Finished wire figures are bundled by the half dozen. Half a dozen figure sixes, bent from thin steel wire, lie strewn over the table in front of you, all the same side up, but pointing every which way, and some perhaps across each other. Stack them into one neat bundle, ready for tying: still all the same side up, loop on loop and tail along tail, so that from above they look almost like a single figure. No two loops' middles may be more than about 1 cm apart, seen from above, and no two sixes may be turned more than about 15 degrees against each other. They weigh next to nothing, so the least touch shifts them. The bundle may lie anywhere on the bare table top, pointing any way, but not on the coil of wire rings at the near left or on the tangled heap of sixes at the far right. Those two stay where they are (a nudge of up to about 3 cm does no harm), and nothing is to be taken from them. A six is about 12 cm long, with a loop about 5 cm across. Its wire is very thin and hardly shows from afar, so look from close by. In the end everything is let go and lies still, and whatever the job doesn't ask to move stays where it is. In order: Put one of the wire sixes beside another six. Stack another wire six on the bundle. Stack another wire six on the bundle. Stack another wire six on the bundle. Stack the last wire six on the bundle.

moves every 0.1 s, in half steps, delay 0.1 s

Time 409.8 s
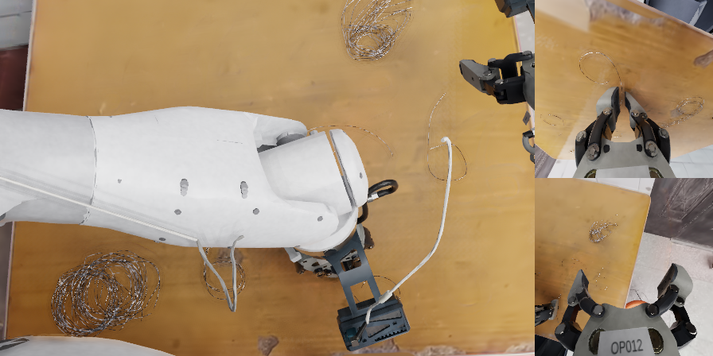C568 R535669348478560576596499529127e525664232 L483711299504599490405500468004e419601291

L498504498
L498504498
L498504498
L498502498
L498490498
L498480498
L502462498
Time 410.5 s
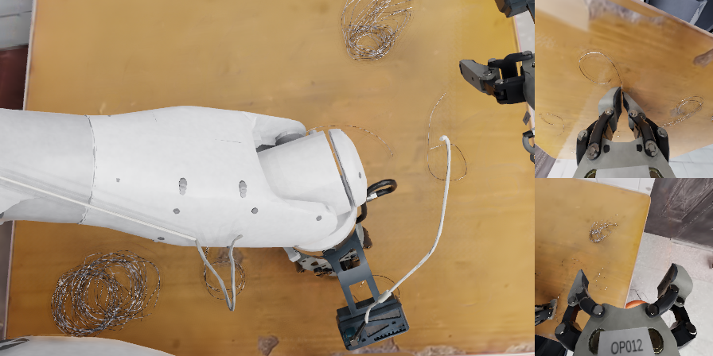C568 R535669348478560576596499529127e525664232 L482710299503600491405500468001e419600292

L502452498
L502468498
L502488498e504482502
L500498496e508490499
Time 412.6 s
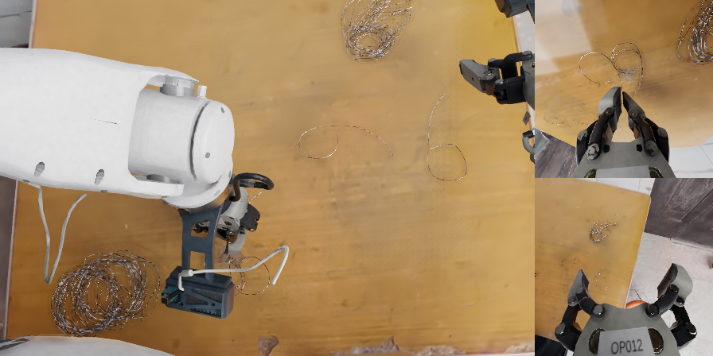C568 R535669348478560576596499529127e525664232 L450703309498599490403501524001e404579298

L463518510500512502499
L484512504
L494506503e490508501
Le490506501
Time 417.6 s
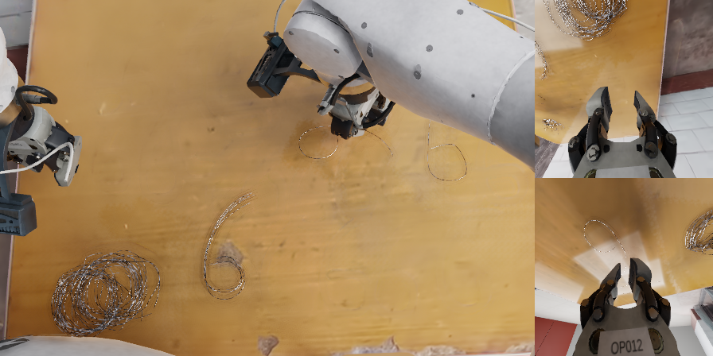C568 R492707344499600499549501587013e544620289 L400689329498600491401500516039e372565294

R506512497
R506514497
R506516497500502500500
R506514497
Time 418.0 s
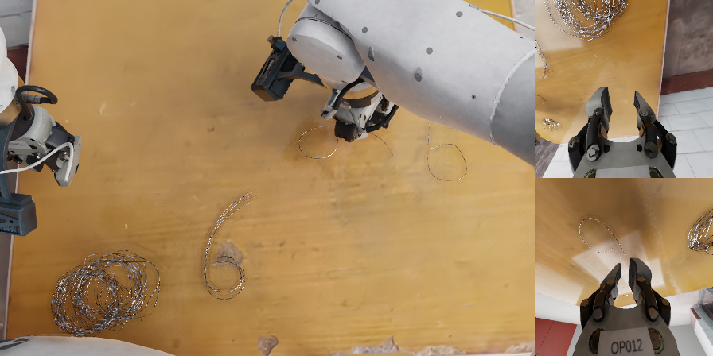C568 R493709344500600500550500587013e544619289 L400689329498600491401500516039e372565294

R504512498e497490506
R502510500e495486509
R504506502
R500500500
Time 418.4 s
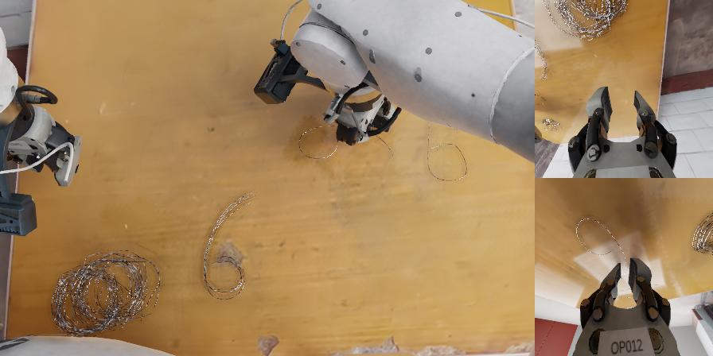C568 R493711343499600500550500587012e544618290 L400689329498600491401500516039e372565294

hold
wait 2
R500502500
R500504500
R500504500500500500488
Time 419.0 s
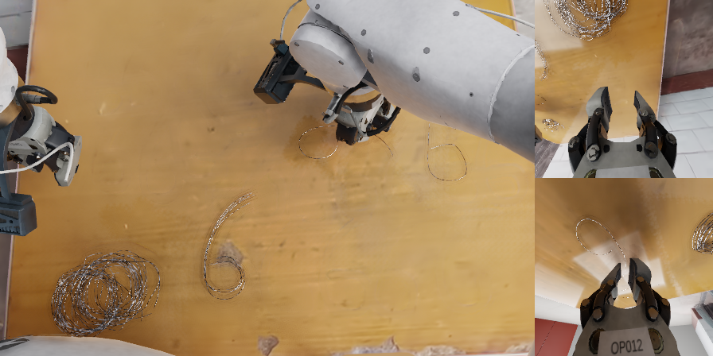C568 R493711343500600500550500587012e543618290 L400689329498600491401500516039e372565294

R500504500500500502488
hold
hold
hold
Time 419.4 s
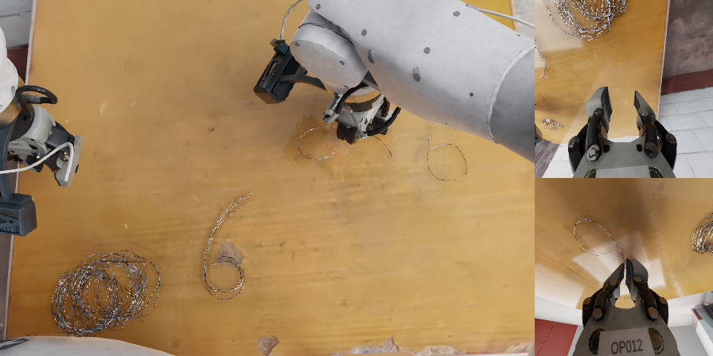C568 R493711344499600500550500586001e544618290 L400689329498600491401500516039e372565294

hold
R502490498
R500478498
R500458502
R498444504
R499460506
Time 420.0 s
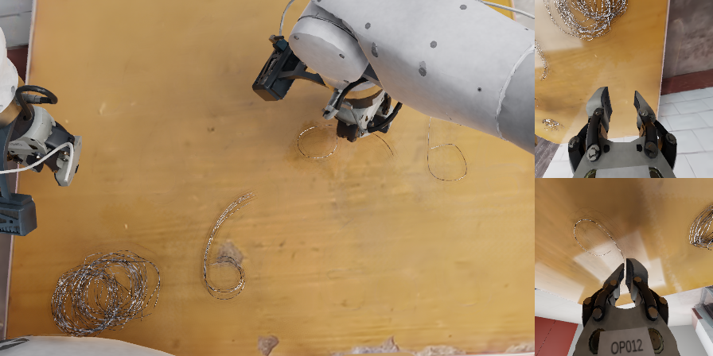C568 R493706343499600499550501587001e545616290 L400689329498600491401500516039e372565294

R497484506e501484506
Re498490504
hold
hold
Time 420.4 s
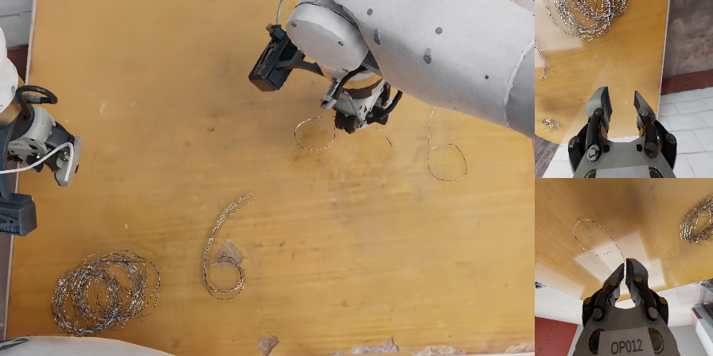C568 R493703343499600500550501587001e546614291 L400689329498600491401500516039e372565294

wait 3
R482490488500484500500
R465480476500466500500
R437482457500442500500
R419488447500426498500
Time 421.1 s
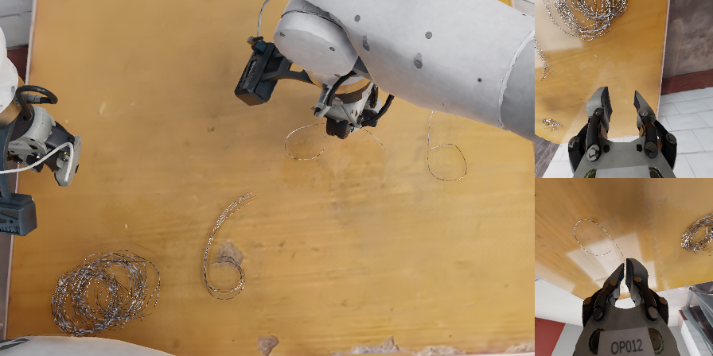C568 R488701340499600500535500594001e545613291 L400689329498600491401500516039e372565294

R410496438500420498500
R412500440500422500500
R414506438500422500500
R414506438500422500500e444492523
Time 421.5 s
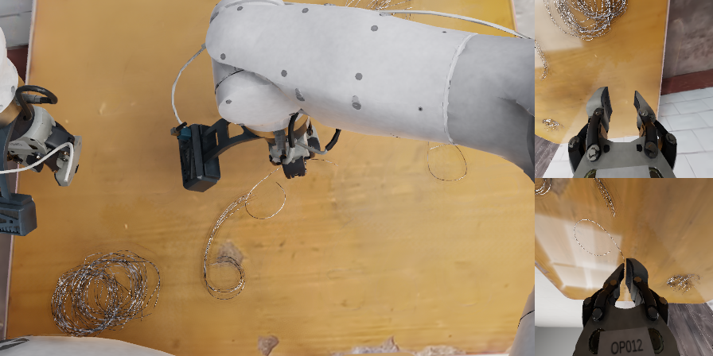C568 R470700329500600500479500598001e538612295 L400689329498600491401500516039e372565294

R414510438498420498500e438494521
R417512441500420498500
R427516448500434500500
R442520452498446500500
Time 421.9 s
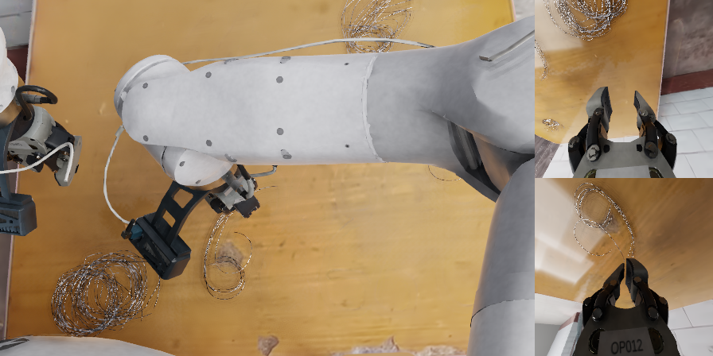C568 R453701317500600501430499571001e526612299 L400689329498600491401500516039e372565294

R464522468498464498500e457490509
R477520479498480498500e463478510
R496510498504490498500
R502504502
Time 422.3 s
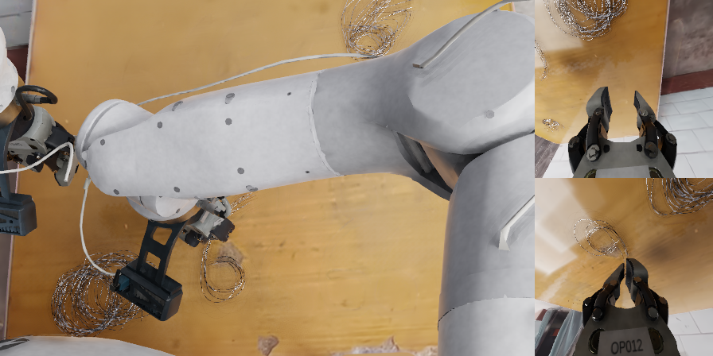C568 R445705311500600500415500553001e518611300 L400689329498600491401500516039e372565294

hold
hold
hold
R502502504
R503504508498502498500
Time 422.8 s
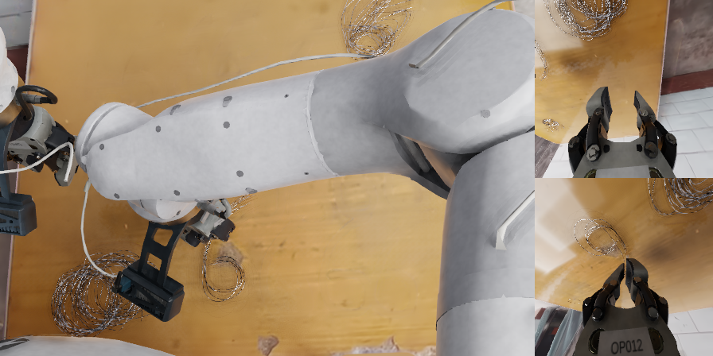C568 R445705311500600501415499552001e517611300 L400689329498600491401500516039e372565294

R503510512e483478506
R499514510e477474507
R504512514
R505512507
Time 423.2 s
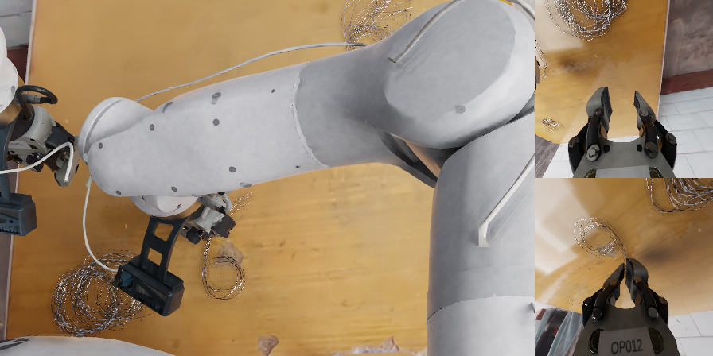C568 R445707312500600499415500553001e515608301 L400689329498600491401500516039e372565294

R502508502e488484503
R500504498e488484503
R503498506502500498514
R502500504500500498508
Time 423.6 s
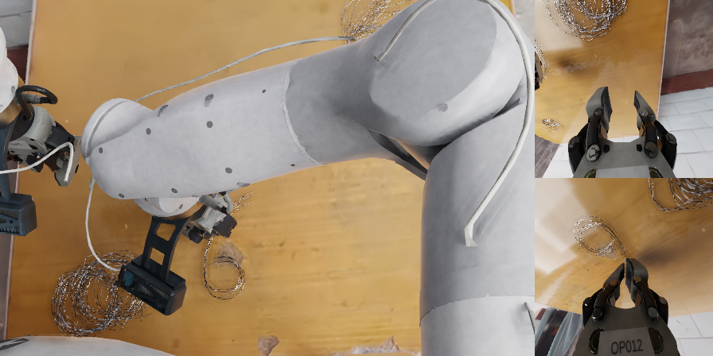C568 R445708313500600500415501553002e513606301 L400689329498600491401500516039e372565294

R502500502500500500505e484470504
Re479462507
R505492505
R500486500
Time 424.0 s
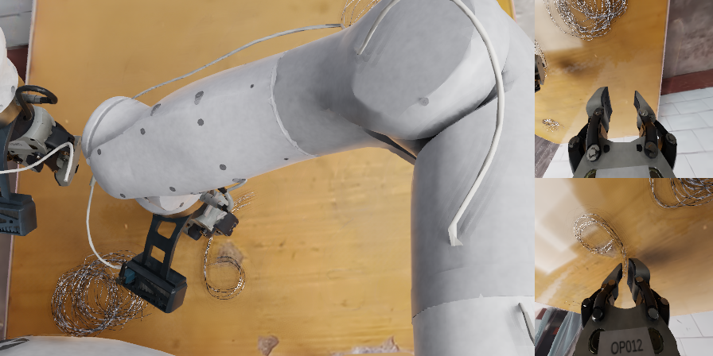C568 R446708313501600500415501553008e512602302 L400689329498600491401500516039e372565294

R523478507498496502505
R549472520498492502505e525438503
R587478538496488502500e550434500
R617482553496484500500
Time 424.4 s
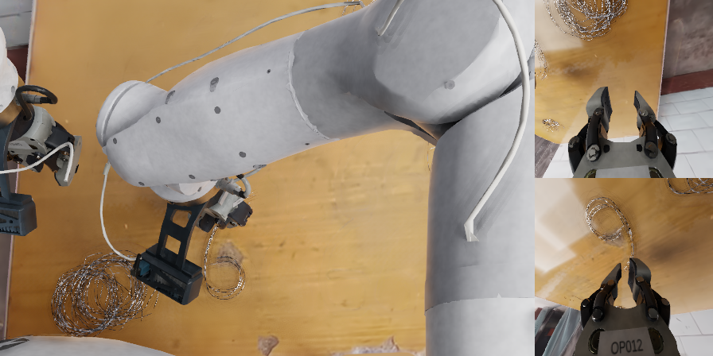C568 R452704316499600499413500548011e517596302 L400689329498600491401500516039e372565294

R637492554494486499500
R627494549494486503500
R628496547492484503500e545448485
R629498549492484501500e525446489
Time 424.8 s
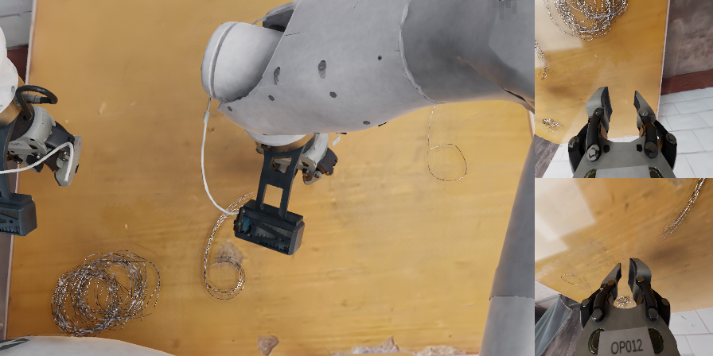C568 R476703326498600496407500536011e532590300 L400689329498600491401500516039e372565294

R635500554494484499500
R635502553494484501500
R618504544494486499500
R599506537496490498500
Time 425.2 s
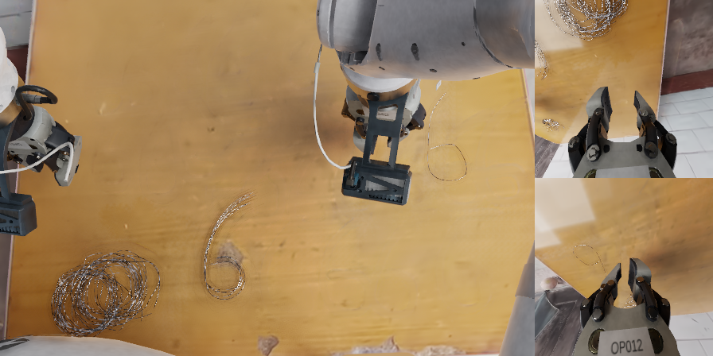C568 R501704337498600492403500524011e537585298 L400689329498600491401500516039e372565294

R565508523496492500500
R546510511496496498500
R520504502
R508498497
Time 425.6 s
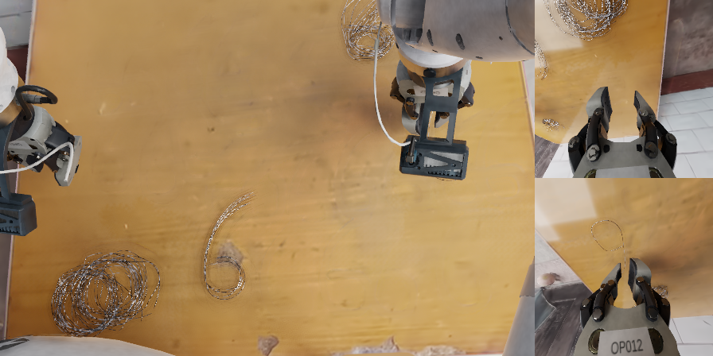C568 R513706342499600492402501521011e538586297 L400689329498600491401500516039e372565294

R502494496
R502492496
R502492496
R502492496
R502494498
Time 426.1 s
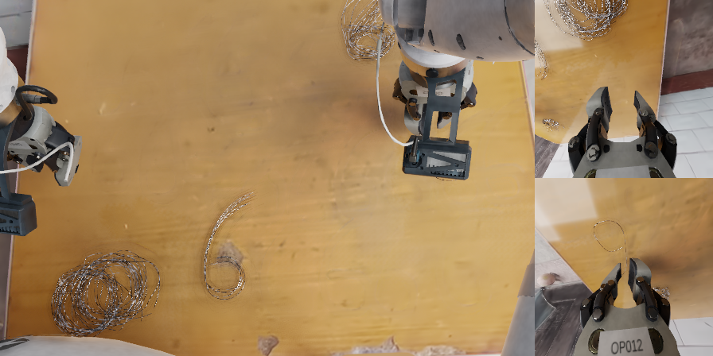C568 R513707342499600491402501520011e538586298 L400689329498600491401500516039e372565294

R502496500
hold
hold
hold
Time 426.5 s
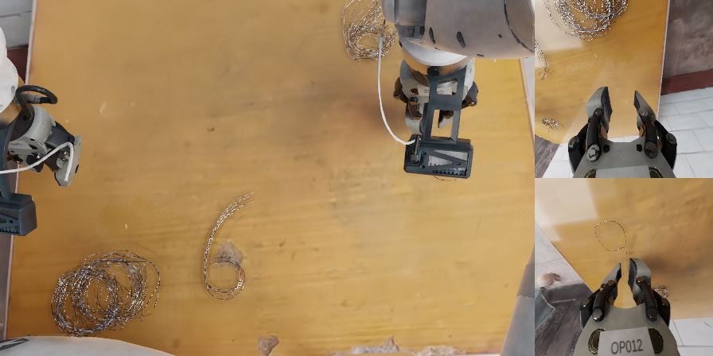C568 R514706341499600490402501520011e537586298 L400689329498600491401500516039e372565294

hold
R498508504498498502500
R497518508
R499524506
R496524504
R496518502
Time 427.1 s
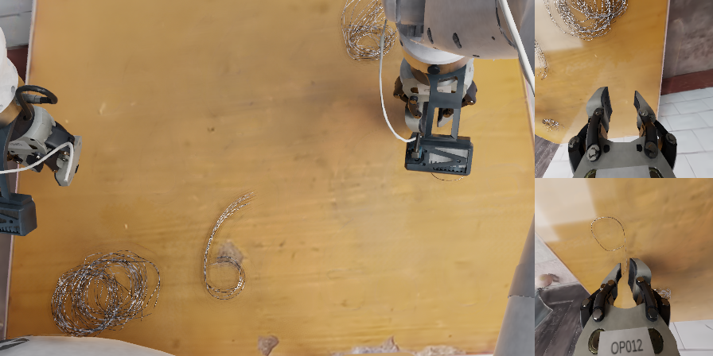C568 R513709343499599490402501519011e536589298 L400689329498600491401500516039e372565294

R498512500
R498508498
R498508500
R498506500500498502488
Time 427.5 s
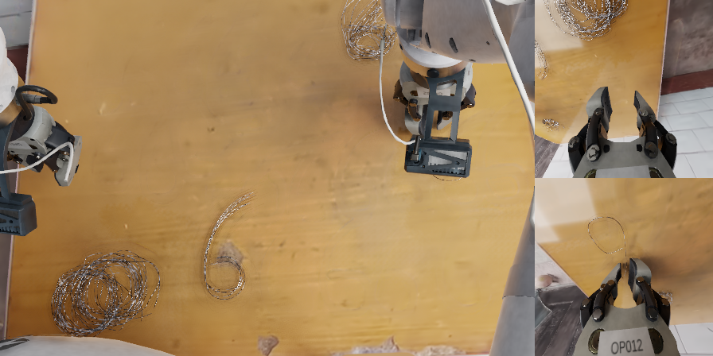C568 R513711343499599490402501519011e535591299 L400689329498600491401500516039e372565294

R498504498500498502488
R500504496
R500502496
R500502496
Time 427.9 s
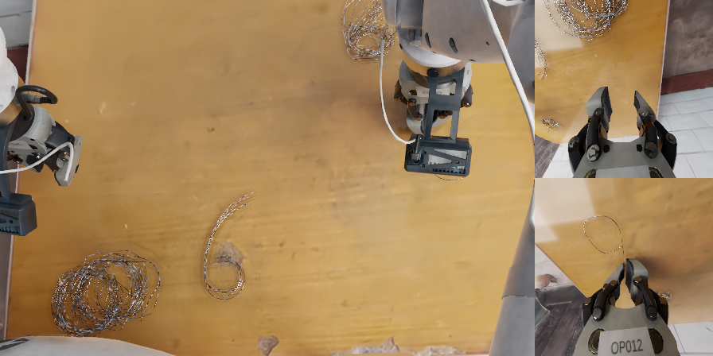C568 R513711344498599490402500518001e535591299 L400689329498600491401500516039e372565294

R500502498
R500490498
R500478496
R500456500
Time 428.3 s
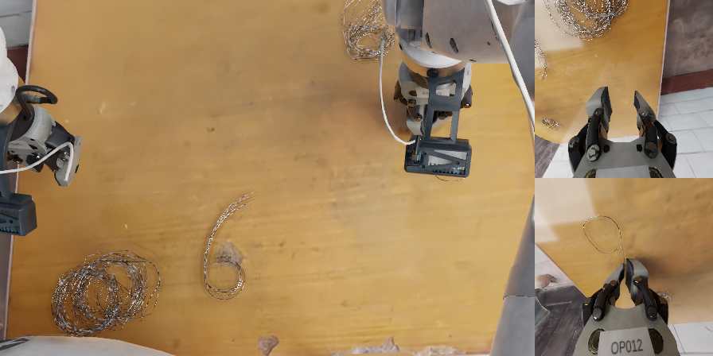C568 R513710343498599490402500518001e535590299 L400689329498600491401500516039e372565294

R502440502
R502458504
R502484502
hold
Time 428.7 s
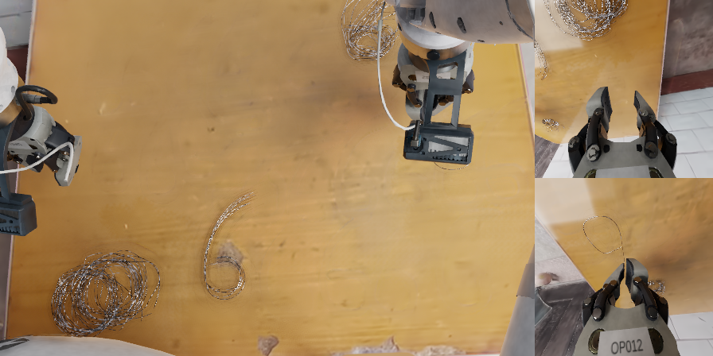C568 R513702343498599490402499518001e537584298 L400689329498600491401500516039e372565294

hold
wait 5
R475490489500502498500
R451480478500504498500
R405480461500506502500
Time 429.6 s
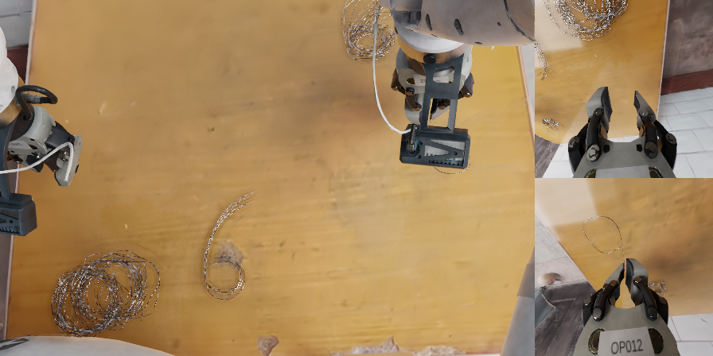C568 R511701341499599490402501520001e537583298 L400689329498600491401500516039e372565294

R381486450500508502500
R366494439500508502500
R368500439500508502500
R368506437498506502500
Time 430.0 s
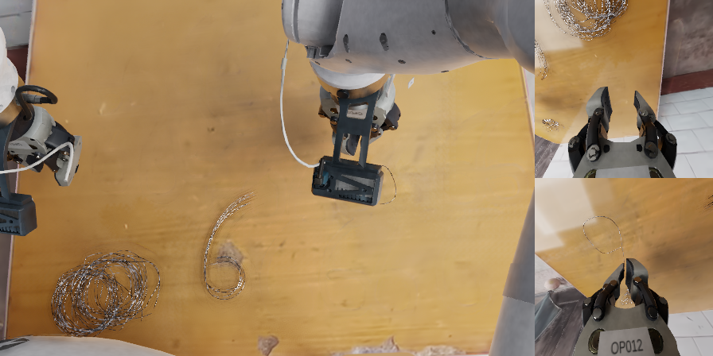C568 R489699332499600491404501528001e532582299 L400689329498600491401500516039e372565294

R368506439498508502500
R368510437498508502500e425520515
R370512437498508502500e411516513
R391516450502506500500
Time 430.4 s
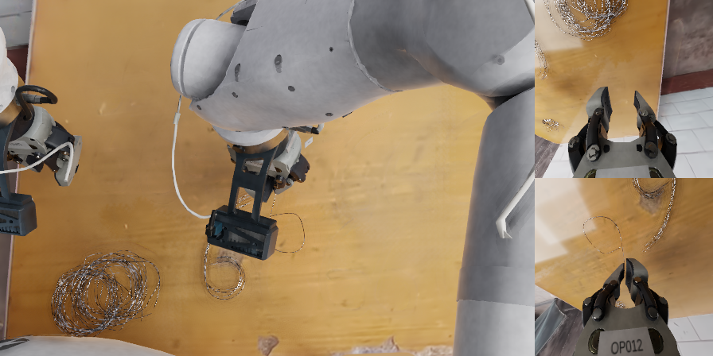C568 R463700320497599490407501535001e521587302 L400689329498600491401500516039e372565294

R411518460502506500500
R440516473
R460516483e445492496
R481510496e461484497
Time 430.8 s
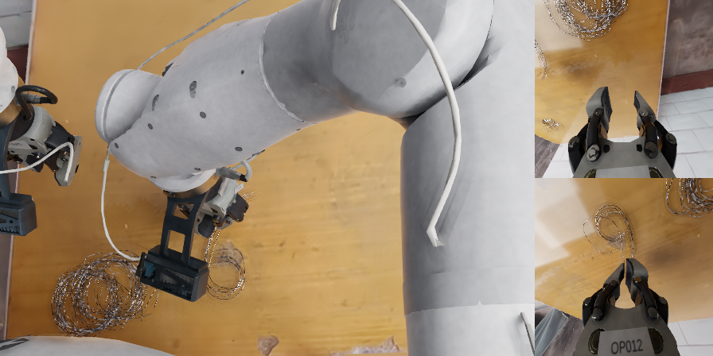C568 R447704312497599490408501539001e509590302 L400689329498600491401500516039e372565294

R498502504
R503500506
hold
hold
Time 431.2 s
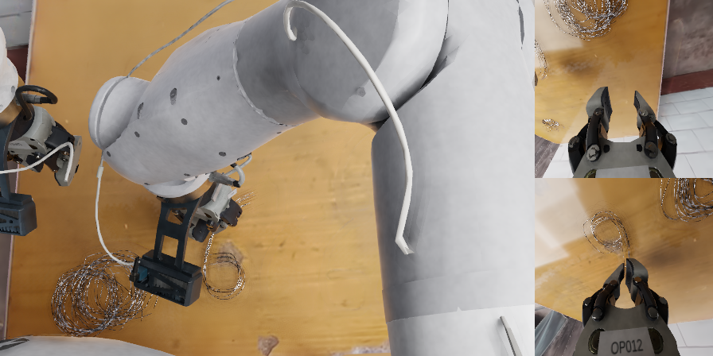C568 R446704312497600491408501538001e505588302 L400689329498600491401500516039e372565294

hold
R496508502500502502500
R496514502500504502500
R498516500
R500514498e473490497
R500510498e475486495
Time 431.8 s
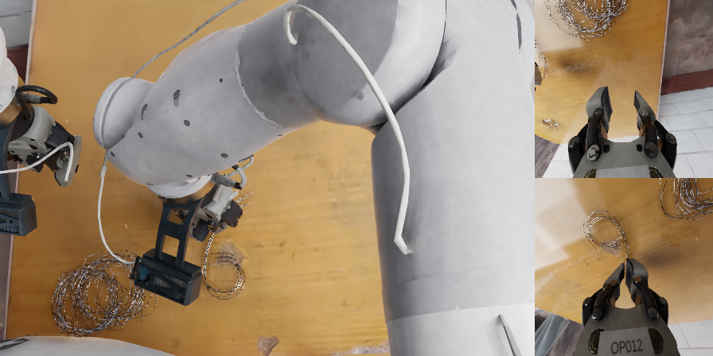C568 R446707312496599490408500540001e504589302 L400689329498600491401500516039e372565294

R504502504
R500500504500500500514
R498498500500500500508
R500500500500500500505
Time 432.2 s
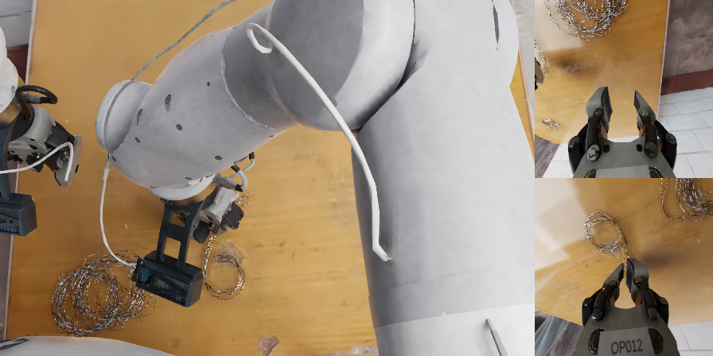C568 R446707312496599491408500540006e501588302 L400689329498600491401500516039e372565294

Re481486496
R498492498e481478494
R502484504
R506462499500500500533
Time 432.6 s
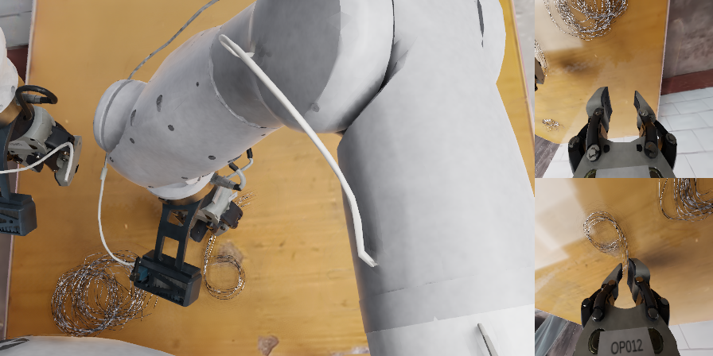C568 R446706312496600491408500540008e500585301 L400689329498600491401500516039e372565294

R508442497498500500532
R524412499500500500522
R540394495500500502505
R544404497
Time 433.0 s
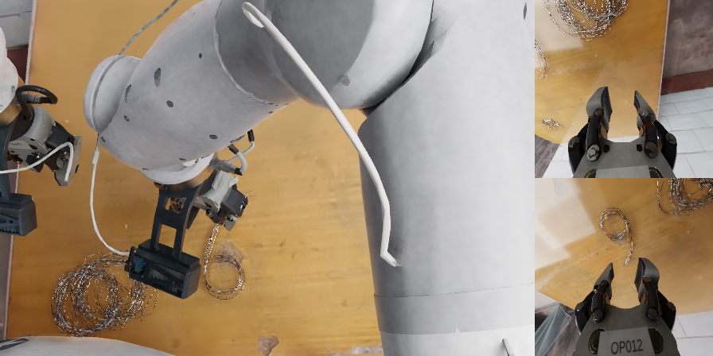C568 R450693312497600491408501540039e504575300 L400689329498600491401500516039e372565294

R542422495e531418470
R532448494e509436473
R526466501
R514484498
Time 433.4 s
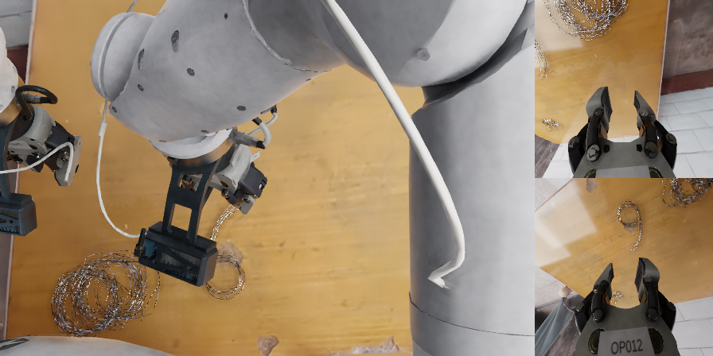C568 R457679311496600491408500539039e511561295 L400689329498600491401500516039e372565294

R504494498
R502500498
hold
hold
hold
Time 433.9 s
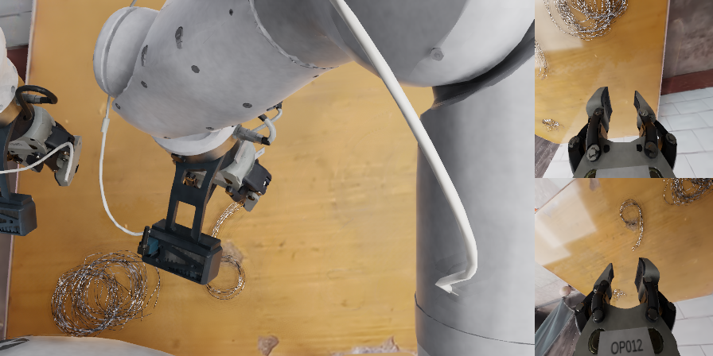C568 R458678311496600491408500539039e512559294 L400689329498600491401500516039e372565294

hold
hold
hold
hold
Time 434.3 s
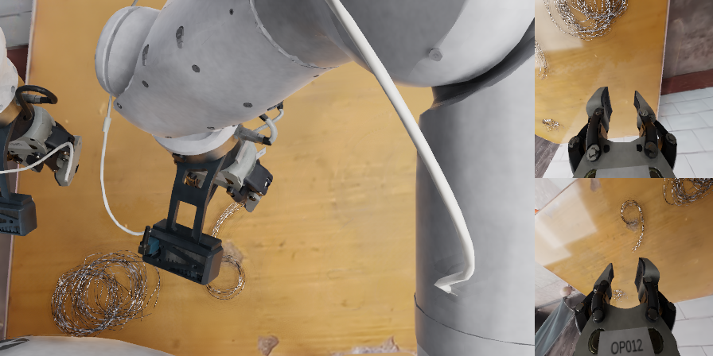C568 R458678311496599491408500540039e512559294 L400689329498600491401500516039e372565294

hold
hold
hold
hold
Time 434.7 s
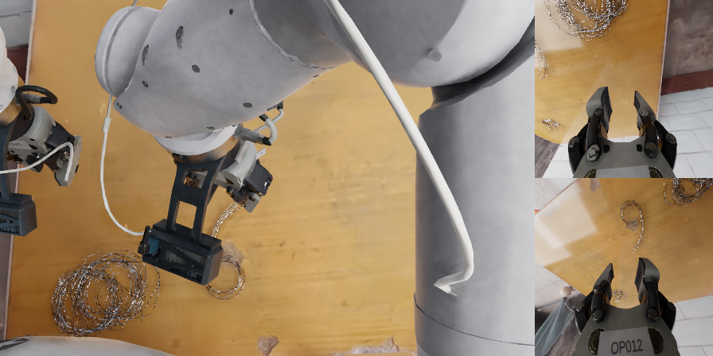C568 R458678311496599491408500540039e512559294 L400689329498600491401500516039e372565294

hold
hold
hold
hold
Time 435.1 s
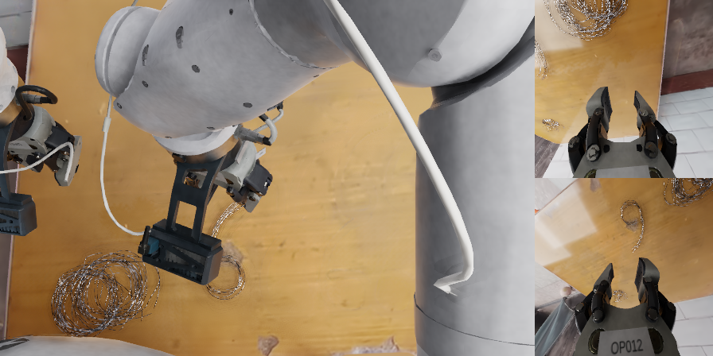C568 R458678311496599491408500540039e512559294 L400689329498600491401500516039e372565294

done
